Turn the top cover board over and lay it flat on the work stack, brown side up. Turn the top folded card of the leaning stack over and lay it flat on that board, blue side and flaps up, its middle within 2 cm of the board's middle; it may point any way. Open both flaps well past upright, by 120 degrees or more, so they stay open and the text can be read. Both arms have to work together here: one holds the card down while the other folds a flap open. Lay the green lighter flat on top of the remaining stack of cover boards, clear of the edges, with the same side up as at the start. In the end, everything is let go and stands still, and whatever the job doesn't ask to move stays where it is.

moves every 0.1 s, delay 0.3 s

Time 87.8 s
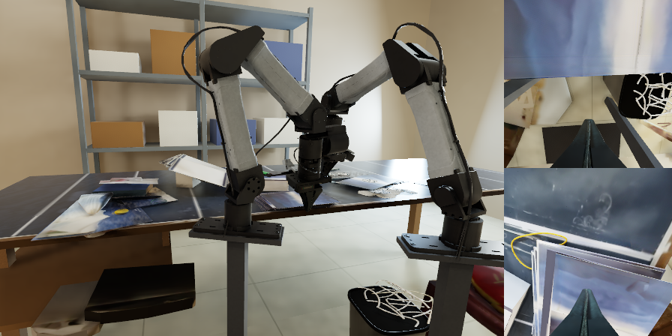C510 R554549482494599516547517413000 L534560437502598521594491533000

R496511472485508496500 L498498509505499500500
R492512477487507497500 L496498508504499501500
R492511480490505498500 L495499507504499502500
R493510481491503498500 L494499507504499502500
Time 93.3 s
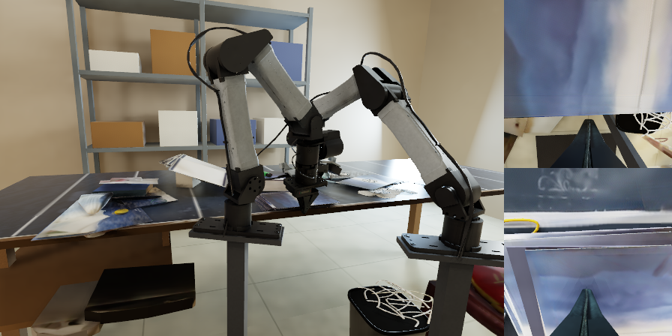C510 R546561479502600495531495405000 L533563443501597525593489536000

R518548471483500490500 L504498511
R518548471483499490500 L504498511
R518548471483499490500 L504498512
R518547471483500490500 L503497515
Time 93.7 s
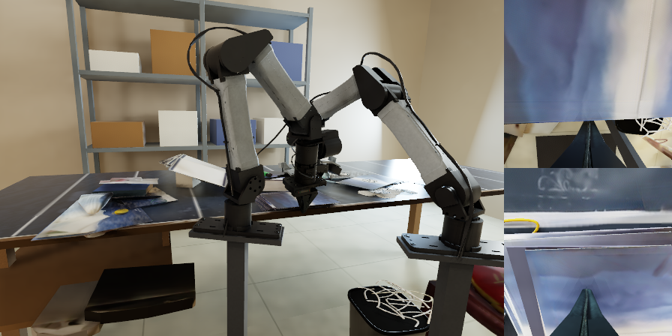C510 R546561479502600495531495405000 L532563444501597525593489536000

R517548471483500490500 L503497515
R518548471483499490500 L503497515504500501500
R518547472483499491500 L503497515505499501500
R518547471483500490500 L503497515505499501500
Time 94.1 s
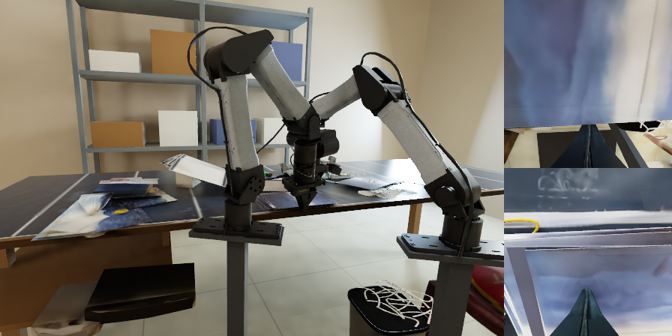C510 R546561479502600495531495405000 L532563444503598522593489535000

R518547471483500490500 L503497515505499501500
R518548471483500490500 L503497515505499501500
R518548471483499490500 L503497515505499501500
R518547471483499490500 L503497515506498500500
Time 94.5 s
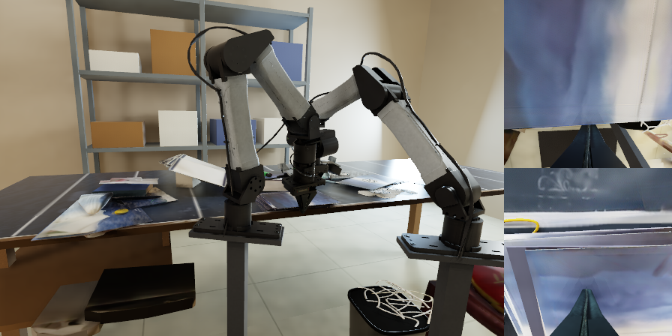C510 R546561479502600495531495405000 L532563444503598521593490535000

R517547471483500490500 L503497515506498500500
R518547471483500491500 L503497515506498500500
R518547472483500490500 L503497515506498500500
R520555467481500489500 L503492514507499500500
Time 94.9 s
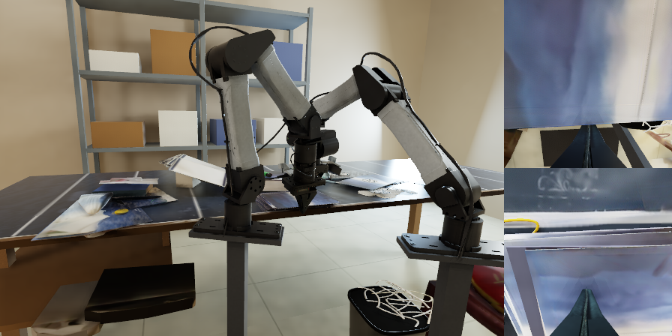C510 R546561479502600495531495405000 L532563444502598520593491534000

R522563463479500488500 L502488514507499501500
R523563463479500488500 L502488514507499501500
R522562464479500488500 L502489514507499501500
R522561465480500488500 L502490514507499500500
R522561465480499488500 L502491514508499500500
R522561464479499488500 L502491514508499500500
R522561465480500488500 L502491514508499500500
R522561465480500488500 L502491514507499500500
